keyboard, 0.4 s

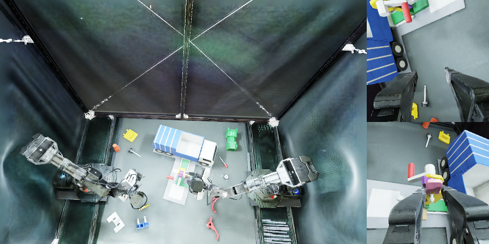R 51 1085 236, -78 45 44, 27 -39 88, 20. L -172 1096 218, 53 79 30, -42 55 -72, 40. Camera 1257, 3 90 44, 100 -3 0

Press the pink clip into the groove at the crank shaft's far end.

R> d1 f6 w2 x7
